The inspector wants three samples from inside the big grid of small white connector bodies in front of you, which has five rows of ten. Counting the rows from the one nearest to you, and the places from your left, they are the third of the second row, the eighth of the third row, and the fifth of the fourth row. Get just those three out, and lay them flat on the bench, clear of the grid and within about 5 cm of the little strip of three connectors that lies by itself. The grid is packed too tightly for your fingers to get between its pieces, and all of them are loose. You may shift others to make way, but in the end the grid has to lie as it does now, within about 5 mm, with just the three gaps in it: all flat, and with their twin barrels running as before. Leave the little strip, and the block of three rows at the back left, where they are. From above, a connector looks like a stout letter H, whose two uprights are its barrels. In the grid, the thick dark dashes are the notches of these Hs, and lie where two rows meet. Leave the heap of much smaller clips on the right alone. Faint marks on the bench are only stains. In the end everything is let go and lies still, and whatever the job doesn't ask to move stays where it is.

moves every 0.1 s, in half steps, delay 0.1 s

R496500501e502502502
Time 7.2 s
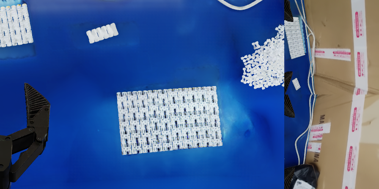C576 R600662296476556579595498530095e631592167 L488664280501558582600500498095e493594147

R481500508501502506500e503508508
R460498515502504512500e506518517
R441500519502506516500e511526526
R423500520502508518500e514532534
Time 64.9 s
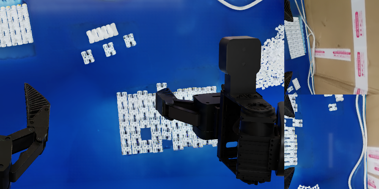C576 R568708284495590543600501510095e645616229 L488664280501558582600500498095e493594147

R515520492
R509518491
R507518493
R505520493
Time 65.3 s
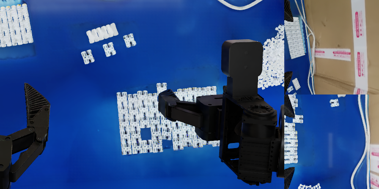C576 R570712283495590543600501509095e645616229 L488664280501558582600500498095e493594147

R501514494
R501512494
R501514494
R501514494
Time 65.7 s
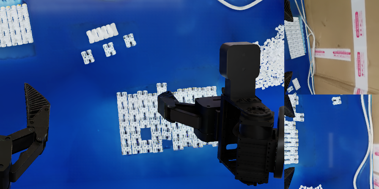C576 R570714283495590543600501509095e644616229 L488664280501558582600500498095e493594147

R501508494
R501504496
R501502496
R501502496
R501502496
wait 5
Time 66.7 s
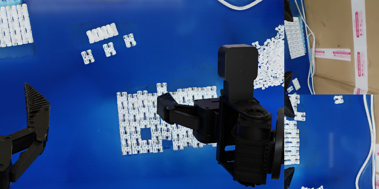C576 R570715282495590542600501509095e644617228 L488664280501558582600500498095e493594147

R500506498
R500512498
R501512496
R501510496
R499506496
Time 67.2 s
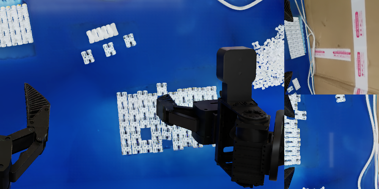C576 R570718282495590542600501509095e643617228 L488664280501558582600500498095e493594147

R499504496
R499502494
R501502490
R500500488
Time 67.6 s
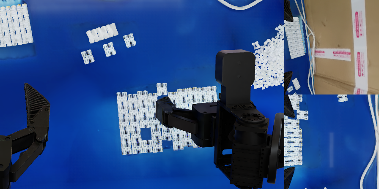C576 R570718281495590542600501509095e643617227 L488664280501558582600500498095e493594147

R499500490
R501500492
R503500490
R503498490
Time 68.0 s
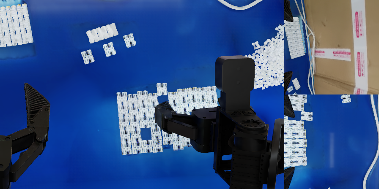C576 R570718279495590542600501509095e643617226 L488664280501558582600500498095e493594147

R503498490
R503498490
R503500490
R502500498
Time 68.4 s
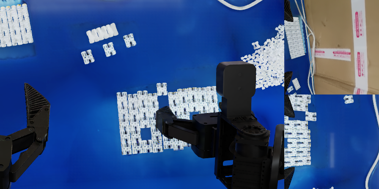C576 R570718276495590542600501509095e644617225 L488664280501558582600500498095e493594147

R501500506
R501498508
R501498506
R501498504
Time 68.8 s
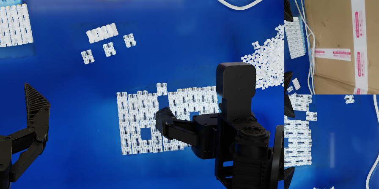C576 R570718277495591542600501509095e644617225 L488664280501558582600500498095e493594147

R501498504
R499498504
hold
hold
hold
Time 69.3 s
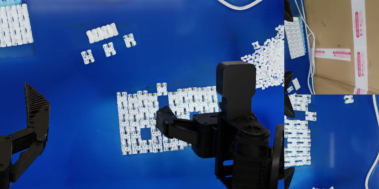C576 R570718277495590542600501509095e644617226 L488664280501558582600500498095e493594147

hold
R502494502
R503486504
R501480526
R496480548
R493486566
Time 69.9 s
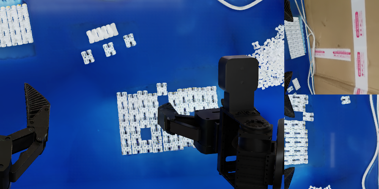C576 R570715280495591542600501510095e644616227 L488664280501558582600500498095e493594147

R491494565
R493498541
R494512528
R493526519
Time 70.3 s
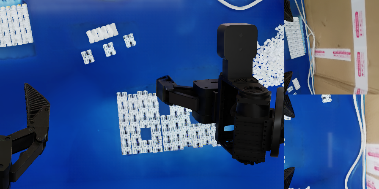C576 R569715290495590542600501509095e642617233 L488664280501558582600500498095e493594147

R496524518
R497510504
R501504492
R502502486
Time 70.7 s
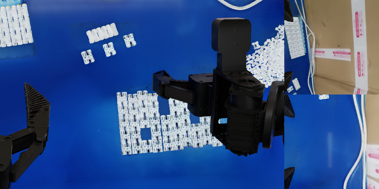C576 R569718292495590543600501509095e640618234 L488664280501558582600500498095e493594147

R502502484
R502502484
R502502486
R502502486
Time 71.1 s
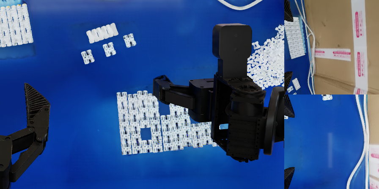C576 R569718290495590542600501509095e641618232 L488664280501558582600500498095e493594147

R502502488
R502502486
R502502488
R501502494
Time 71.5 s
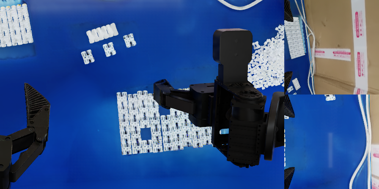C576 R569718288495590542600501509095e641618232 L488664280501558582600500498095e493594147

R502502502
R501502504
hold
hold
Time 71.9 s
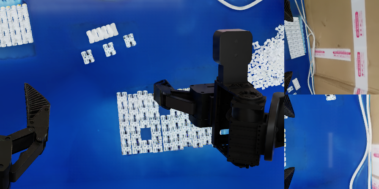C576 R569718289495590543600501509095e641618232 L488664280501558582600500498095e493594147

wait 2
R500488500
R502474502
R497456494500500500460
R494446481500500500460
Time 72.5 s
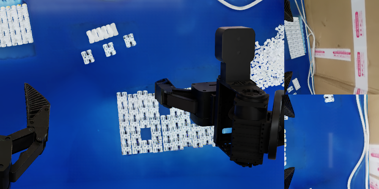C576 R569714289495591542600501509093e642617231 L488664280501558582600500498095e493594147

R484452452500500502460
R481462429500500500460
R473482398498498500460
R467496385498498502464
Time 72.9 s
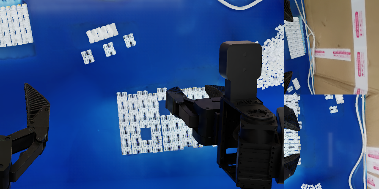C576 R567705279496590543600500509042e645616227 L488664280501558582600500498095e493594147

R466504375496500501477
R466504375496500501489
R476516404
R489528432
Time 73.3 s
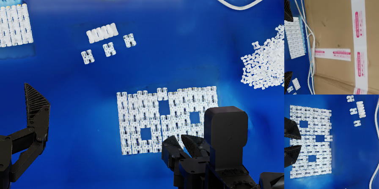C576 R561706258495590543600501509013e642617217 L488664280501558582600500498095e493594147

R498530469
R496530483
R498516500e489504489
R495504507
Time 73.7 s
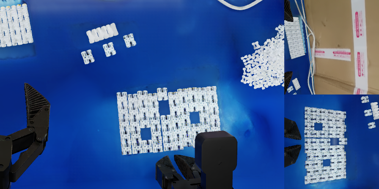C576 R560711252495591542600501510012e640617213 L488664280501558582600500498095e493594147

R497500506
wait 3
R500500502
R499500506
R499500508
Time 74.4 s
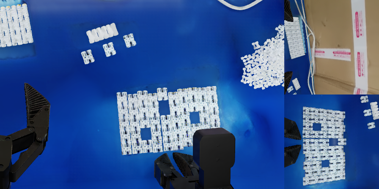C576 R559712253495591542600501509012e639618212 L488664280501558582600500498095e493594147

R499500510
R497500508
R497500508
R499500504
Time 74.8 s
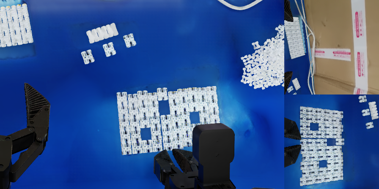C576 R559712254495591542600501509012e639618213 L488664280501558582600500498095e493594147

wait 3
R501500496
R501500492
R496500487500500500510
R490500483500500500510
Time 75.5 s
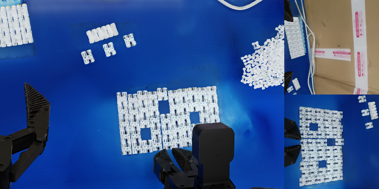C576 R559712254495591542600501509014e638618213 L488664280501558582600500498095e493594147

R476500483500500500508
R470500486
R475500491
R478500497
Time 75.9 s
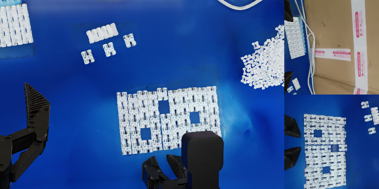C576 R555712252495591542600501509022e636619211 L488664280501558582600500498095e493594147

R480500499
R480498499
R488500498
R492500501
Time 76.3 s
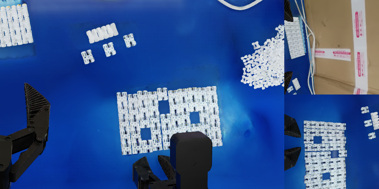C576 R551712252495591542600501509022e633620211 L488664280501558582600500498095e493594147

R493500505
R495498507
R497500508e493500493
R499500508e495500491
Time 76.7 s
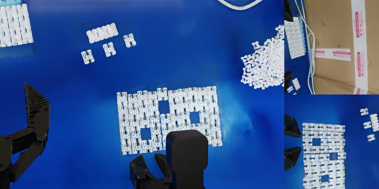C576 R550712253495590542600501510022e632621212 L488664280501558582600500498095e493594147

R497500504
R497498504
R497498504
R497498504
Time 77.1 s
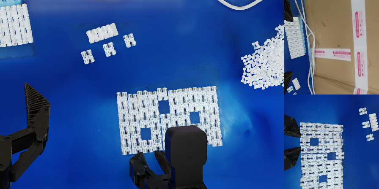C576 R550712254495591542600501510022e631621211 L488664280501558582600500498095e493594147

hold
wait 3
R503496494
R503492490
R510482485500500500540
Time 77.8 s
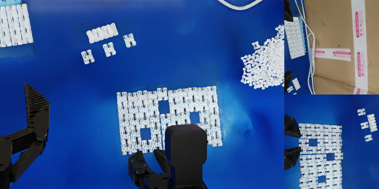C576 R550711254495591542600501509022e632620211 L488664280501558582600500498095e493594147

R516472486500500500540
R528466489500498498540
R538464491500498498540
R533476494500500500534
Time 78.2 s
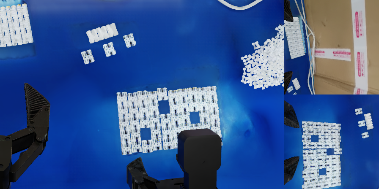C576 R554704252495590543600501510072e636619210 L488664280501558582600500498095e493594147

R525490497498500500522
R518496498498500500510e512490483
R516494500e509490481
R517494494
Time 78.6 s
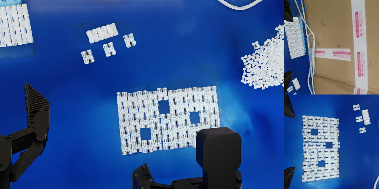C576 R558702253495590542600501510095e640617209 L488664280501558582600500498095e493594147

R512496498
R506500499
hold
hold
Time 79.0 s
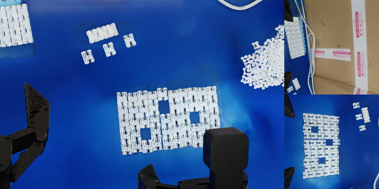C576 R559701252495591542600501509095e642616208 L488664280501558582600500498095e493594147

hold
hold
hold
hold
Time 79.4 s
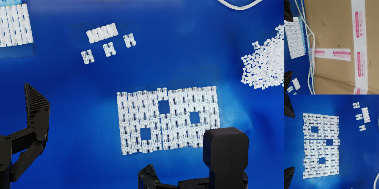C576 R559701252495591542600501509095e642616208 L488664280501558582600500498095e493594147

hold
hold
hold
hold
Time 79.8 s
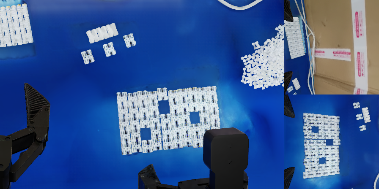C576 R559701252495591542600501510095e642616208 L488664280501558582600500498095e493594147

hold
hold
hold
hold
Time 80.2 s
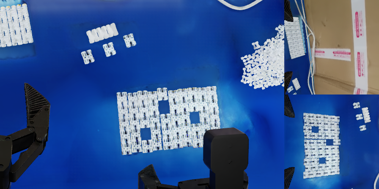C576 R559701252495591542600501510095e642616208 L488664280501558582600500498095e493594147

done
